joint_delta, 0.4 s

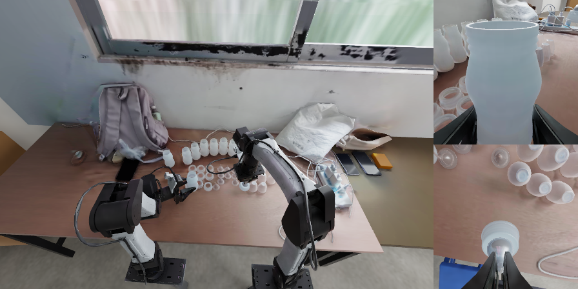R joints 24 101 96 -84 0 6, 296 -96 172, 2 1 -100, 31 -95 0, 9. L joints 13 99 19 53 68 24, 314 143 87, 54 -83 -17, -84 -55 1, 49. Camera -87 -3 799, 67 4 -74, 6 -100 0

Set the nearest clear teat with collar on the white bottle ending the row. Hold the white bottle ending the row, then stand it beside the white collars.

R422419474493504408491 L384491466584434439458
